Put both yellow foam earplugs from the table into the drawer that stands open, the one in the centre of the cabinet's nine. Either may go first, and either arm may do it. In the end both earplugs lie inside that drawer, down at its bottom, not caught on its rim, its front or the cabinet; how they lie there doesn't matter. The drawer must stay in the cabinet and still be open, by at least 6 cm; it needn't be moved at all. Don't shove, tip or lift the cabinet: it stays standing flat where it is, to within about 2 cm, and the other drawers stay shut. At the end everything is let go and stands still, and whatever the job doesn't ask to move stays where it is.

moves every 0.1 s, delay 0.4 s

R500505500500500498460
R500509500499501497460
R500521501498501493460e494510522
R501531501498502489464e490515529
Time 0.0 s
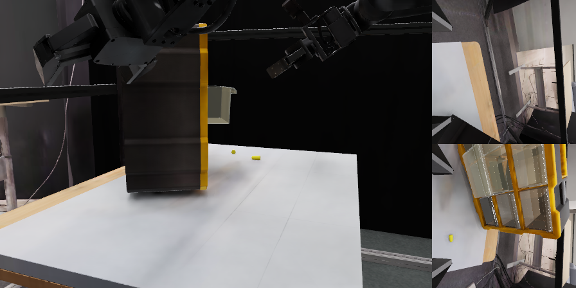C510 R529498484420558517520499598106e650436451 L454500367435557550560499580107e573457324

R499543502497501484477
R498551500495502482488
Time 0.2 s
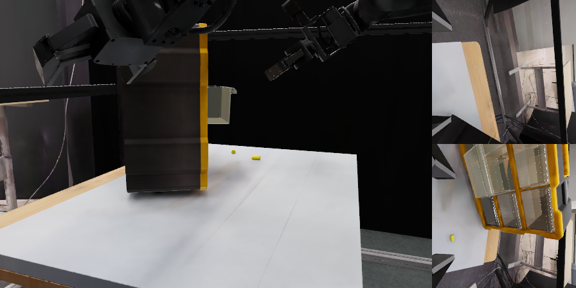C510 R529499484421559517520499598089e650436452 L454500367435557550560499580107e573457324

R496552503496503482500
R496551502495503482500e461531517
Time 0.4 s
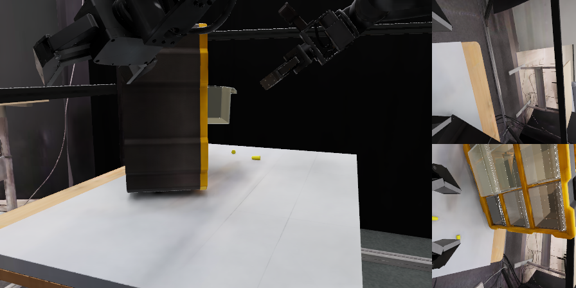C510 R530504484426564517522500597061e649439455 L454500367435557550560499580107e573457324

R496541501496502486500e466524519
R496533504498501489500
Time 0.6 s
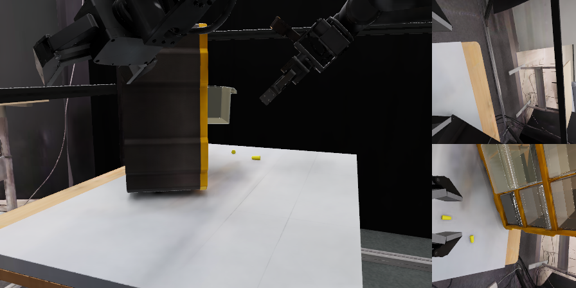C510 R531515484435574516523500597045e644444459 L454500367435557550560499580107e573457324

R498523501498501492500
R497514500498501495500
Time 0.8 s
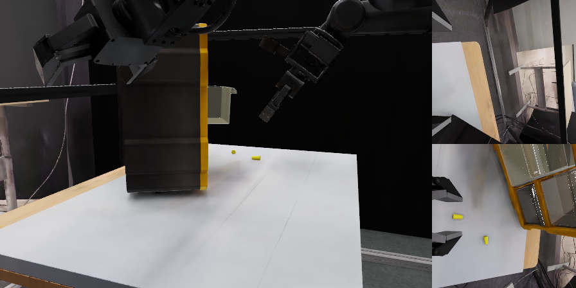C510 R531526484446583514525500597044e637450461 L454500367435557550560499580107e573457324

R498506500e494502507
Re499500507
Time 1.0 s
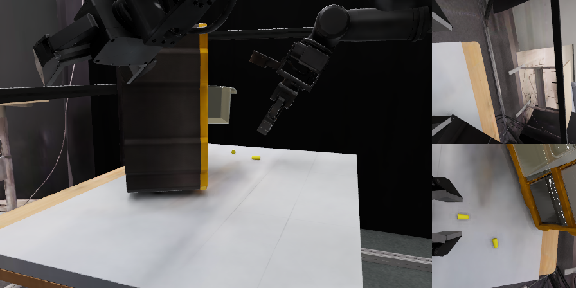C510 R531534485454588513527500596044e630455464 L454500367435557550560499580107e573457324

hold
hold
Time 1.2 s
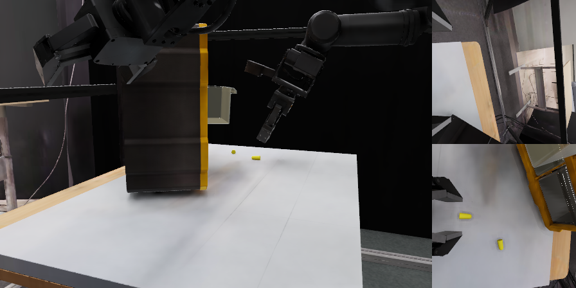C510 R531538485459590512527500596044e627457465 L454500367435557550560499580107e573457324

hold
R498504501
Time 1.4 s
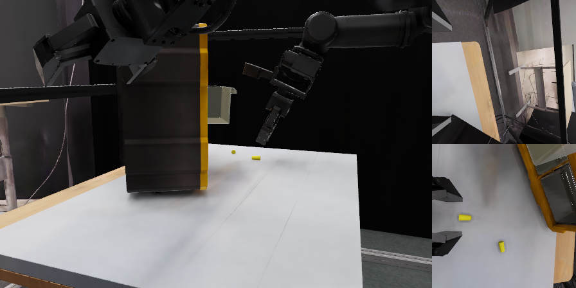C510 R530539484460591511528500596044e625458466 L454500367435557550560499580107e573457324

R497508501500500499500
R494514502499500497500
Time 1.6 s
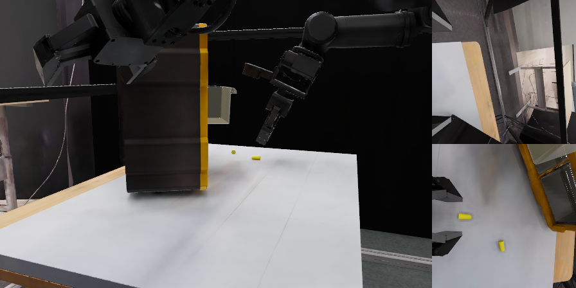C510 R530539485460591511527500596044e625457467 L454500367435557550560499580107e573457324

R490518503499500496500
R489517502499500496500e480507513
R491516501499500497500e483505514
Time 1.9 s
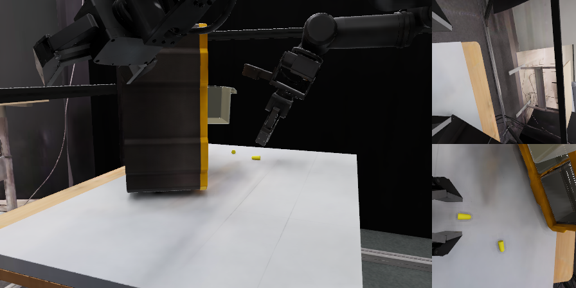C510 R530540485460591511528500596044e625458467 L454500367435557550560499580107e573457324

R494513504
R495510501500500498500
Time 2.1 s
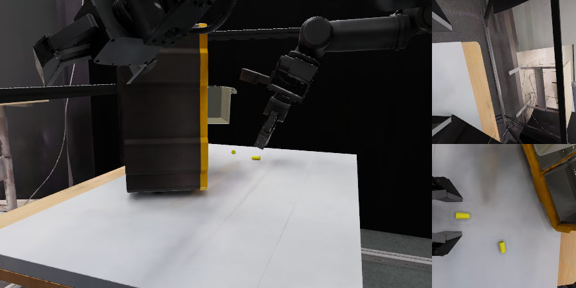C510 R529543486463592511528500596044e622459468 L454500367435557550560499580107e573457324

R497506500500500499480
R497504500500500500480
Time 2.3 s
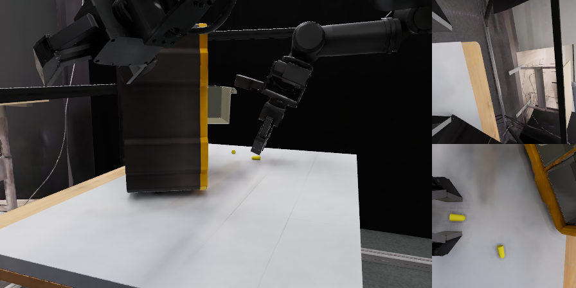C510 R527546485465593510528500596044e618460470 L454500367435557550560499580107e573457324

R500503500499500500463e499499507
R500501499499500500473e499499507
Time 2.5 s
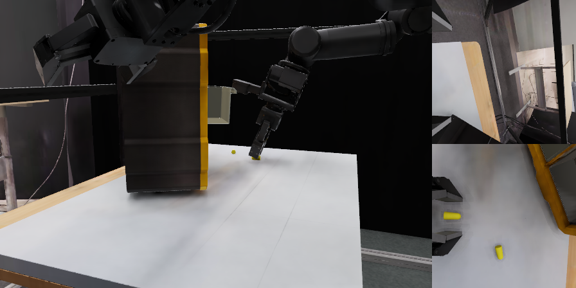C510 R526549486466594510528500596044e616461471 L454500367435557550560499580107e573457324

R501500502501500499486
hold
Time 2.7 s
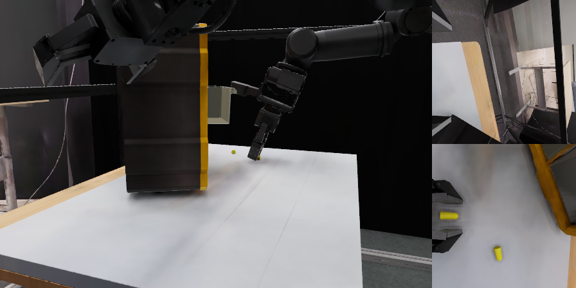C510 R525550486467594510528500596032e615461472 L454500367435557550560499580107e573457324

hold
hold
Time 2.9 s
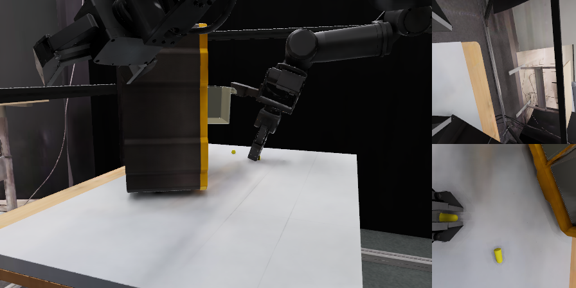C510 R525550486467594509528501596009e614461473 L454500367435557550560499580107e573457324

hold
hold
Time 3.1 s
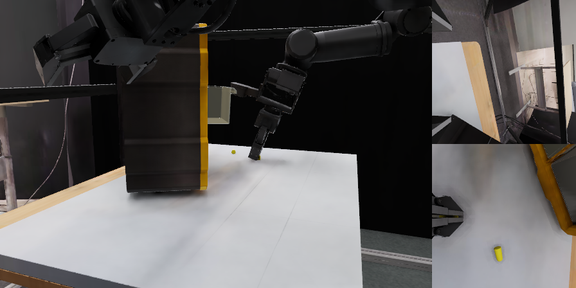C510 R525550487467594510528500596003e614461473 L454500367435557550560499580107e573457324

hold
hold
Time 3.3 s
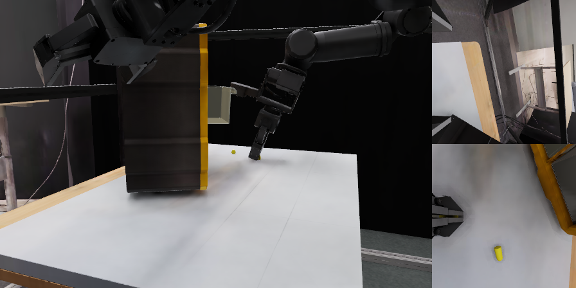C510 R525550486467594510528500596003e614461473 L454500367435557550560499580107e573457324

R501495499500499501498
R503490499500498502498
R504478498500496504498
R505467496500495505498
R501453491501493506498
R498445487501492506498
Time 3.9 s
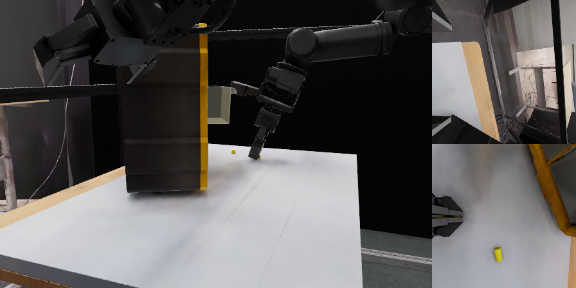C510 R525549486466594509527500596003e615461473 L454500367435557550560499580107e573457324

R492439486501492507498
R490438485501492507498
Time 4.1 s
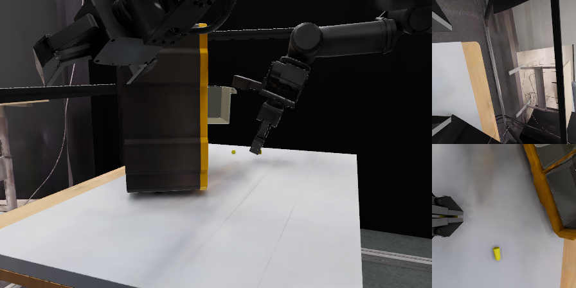C510 R526544485463593508524501597003e619459474 L454500367435557550560499580107e573457324

R487438483500492507498
R484439482500492507498e489505505
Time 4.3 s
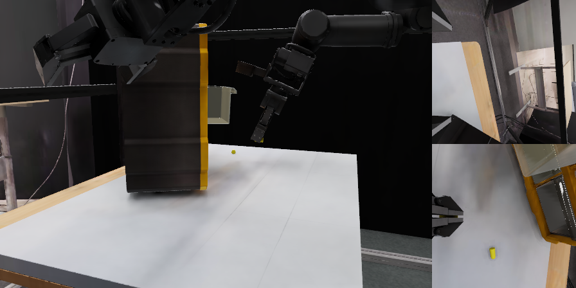C510 R526534482460591506519502598003e623457476 L454500367435557550560499580107e573457324

R478445483501493506498e473512500
R474452484501493505498
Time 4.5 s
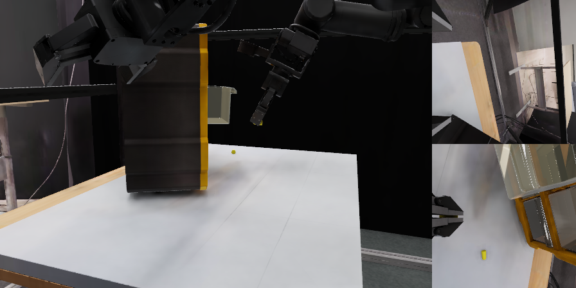C510 R524522479455589504513502599003e625456476 L454500367435557550560499580107e573457324

R467464483500494504498
R464475488502495502498e449504533
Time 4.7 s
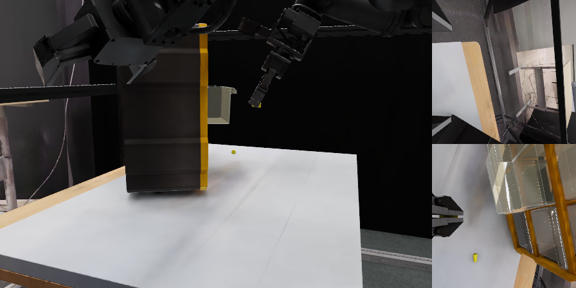C510 R522510475452588501507503600003e624456477 L454500367435557550560499580107e573457324

R461488487502495501498e449503524
R461499487501494500498
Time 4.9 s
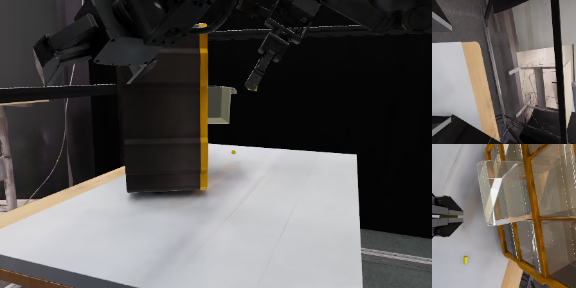C510 R519500470449586498502503600003e619458478 L454500367435557550560499580107e573457324

R469508487501495499498
R475513488501496499498
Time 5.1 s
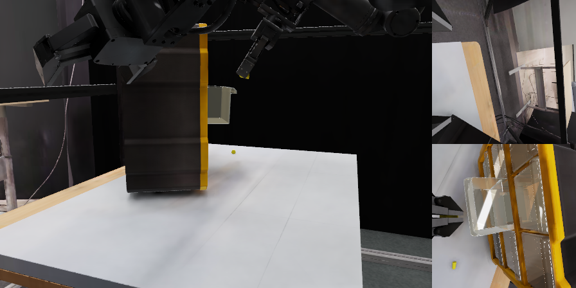C510 R513494467448585496498503600003e610460482 L454500367435557550560499580107e573457324

R486521489500496499498e489489526
R493527492501496499498e496485533
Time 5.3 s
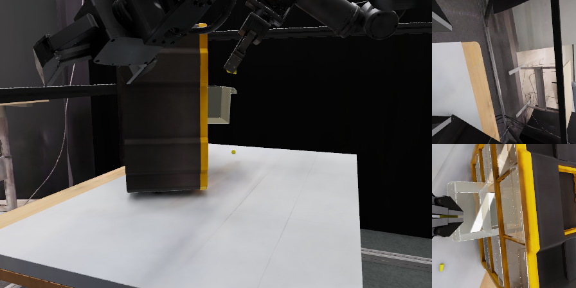C510 R505492464448585495494502600003e600461486 L454500367435557550560499580107e573457324

R499531498503495498498
R499529497501496498498
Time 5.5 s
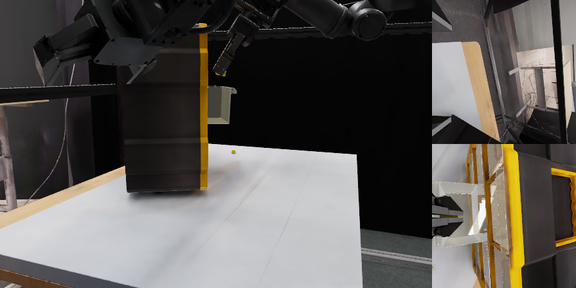C510 R499494462448585494491501600003e594461488 L454500367435557550560499580107e573457324

R498521500
R498513500501498499498
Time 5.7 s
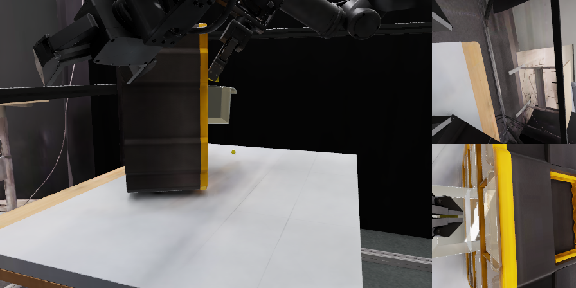C510 R496498459448585493489502599003e592459492 L454500367435557550560499580107e573457324

R498505501e496495509
R499502502e498496508
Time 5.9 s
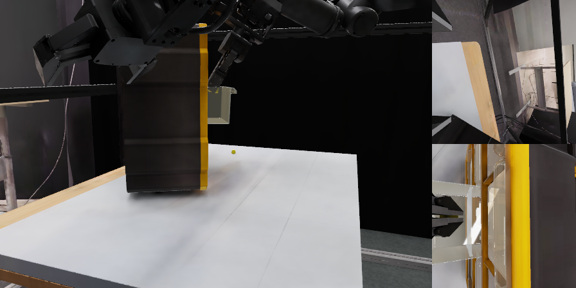C510 R496505458450586492485501599003e592457496 L454500367435557550560499580107e573457324

R500501503
hold
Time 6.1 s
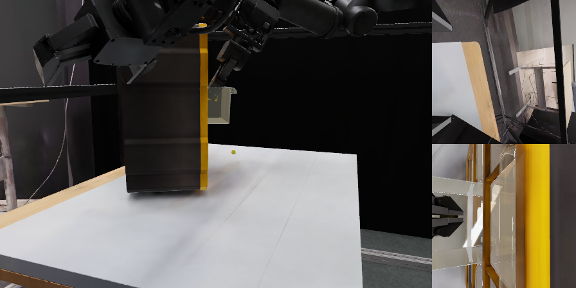C510 R495508458451587492484500599003e591457497 L454500367435557550560499580107e573457324

hold
hold
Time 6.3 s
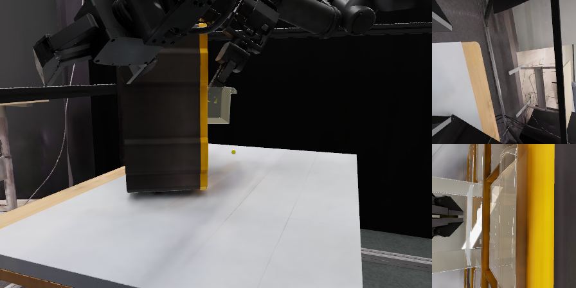C510 R495509458451587491483500599003e590456498 L454500367435557550560499580107e573457324

hold
hold
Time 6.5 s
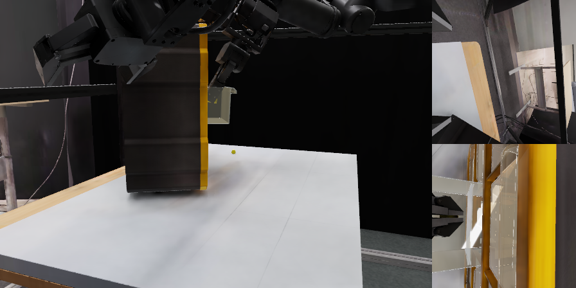C510 R495509458451587491483500599003e590456499 L454500367435557550560499580107e573457324

hold
R500499500500501500528
R500499500500501500528
R502494498499500500521
R504489498499500500505
R505477505500501501500e503495509
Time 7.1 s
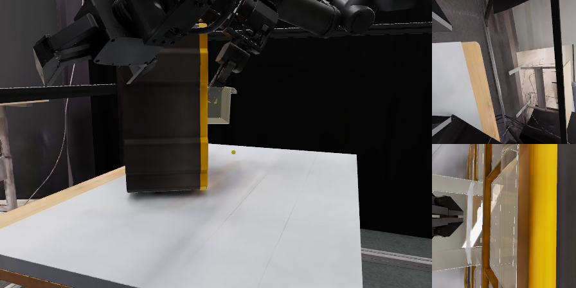C510 R495509459451587492483500599006e590456499 L454500367435557550560499580107e573457324

R507468510499502502500e504491514
R508468523500503502500
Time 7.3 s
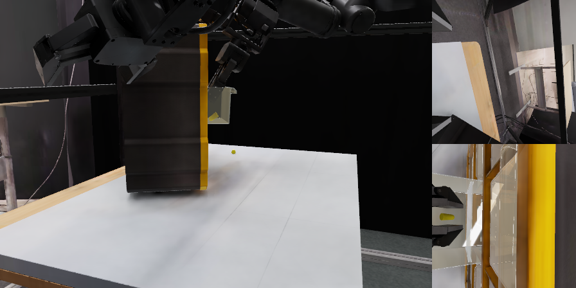C510 R495509459451587492484500599027e590456499 L454500367435557550560499580107e573457324

R510472530500503501500
R516482538500503501513
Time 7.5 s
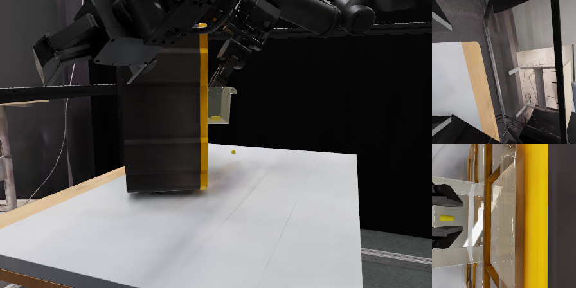C510 R497506458451587491484501599029e591455499 L454500367435557550560499580107e573457324

R521488543500504501513e533468533
R526501546501505499509e538464530
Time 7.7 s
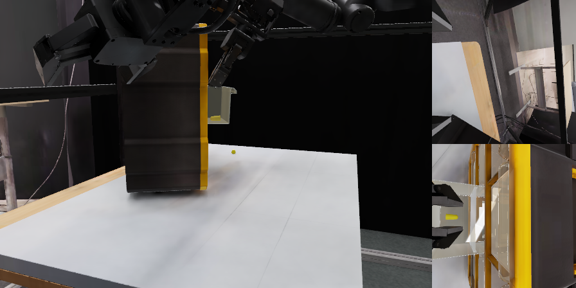C510 R498500461450586491485502599029e592453502 L454500367435557550560499580107e573457324

R527511547501504498500
R525528544501505497500
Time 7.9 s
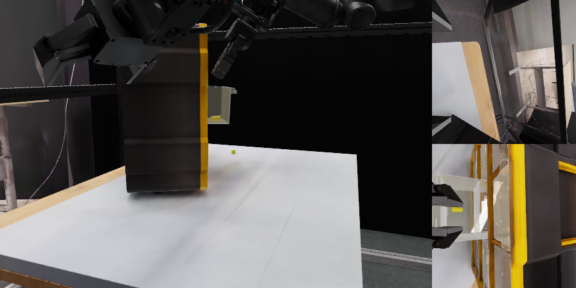C510 R501495467449586491487502599031e596450506 L454500367435557550560499580107e573457324

R521539542501506496500
R517554533500506495500
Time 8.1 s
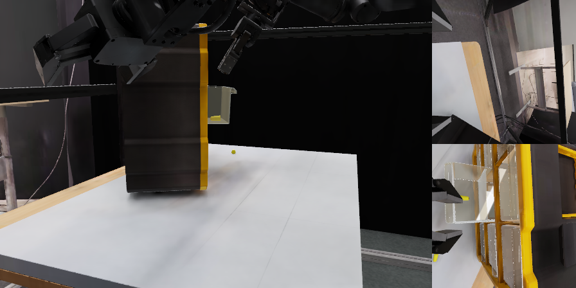C510 R505493476449586493490503599041e603444512 L454500367435557550560499580107e573457324

R512562530501506495500
R511565521500506494500
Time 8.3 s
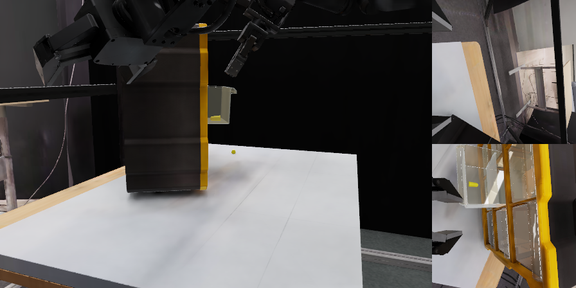C510 R509496485449586495493502600042e609438516 L454500367435557550560499580107e573457324

R508561519500506495500
R504549515500505497500
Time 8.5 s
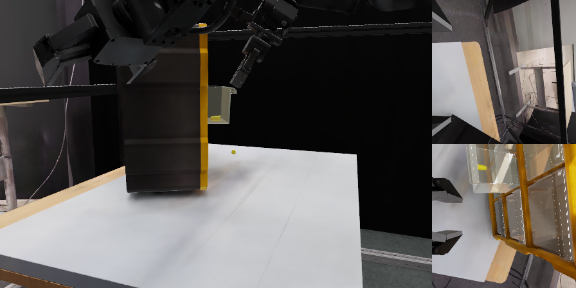C510 R512505493451587497497502600042e613435517 L454500367435557550560499580107e573457324

R504541512500504497500e492518486
R501526507500503498500e494513489
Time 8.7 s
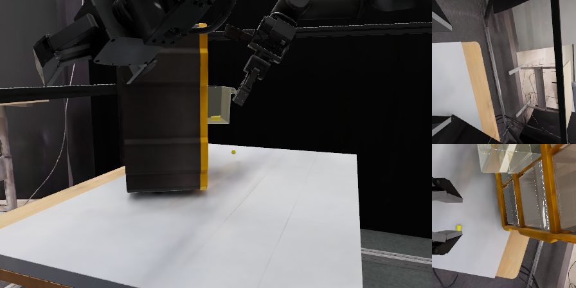C510 R515517499454589500501501600042e614437515 L454500367435557550560499580107e573457324

R501516504
R499506502
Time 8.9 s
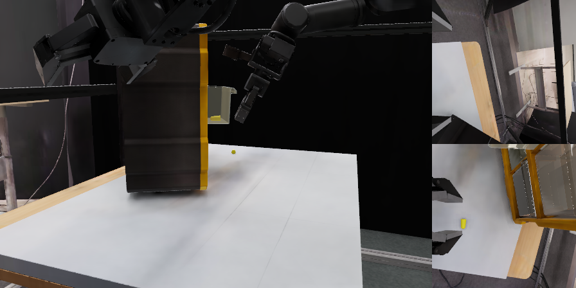C510 R516529503456590502505500600042e612441512 L454500367435557550560499580107e573457324

R500503500
hold
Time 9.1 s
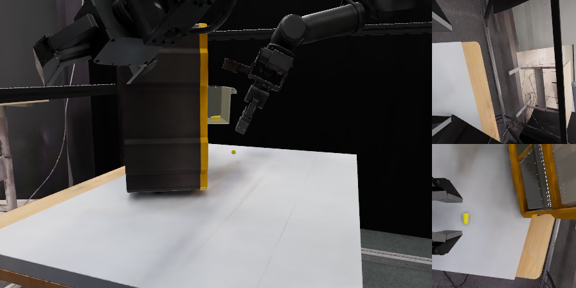C510 R517536505458591503507500600042e611443510 L454500367435557550560499580107e573457324

hold
hold
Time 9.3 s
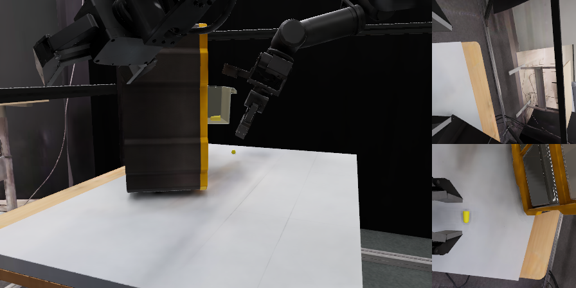C510 R517539506459591503508500600042e610445509 L454500367435557550560499580107e573457324

hold
hold
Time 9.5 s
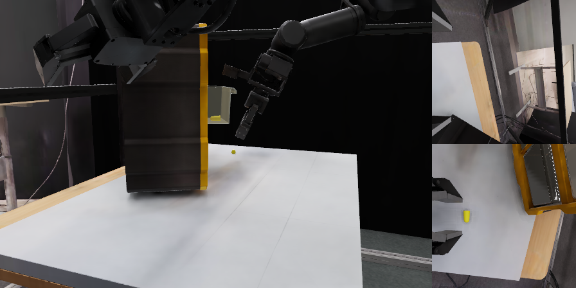C510 R517539506459591503508500600042e610445509 L454500367435557550560499580107e573457324

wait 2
R497504500500500499500
R495507500500500498500
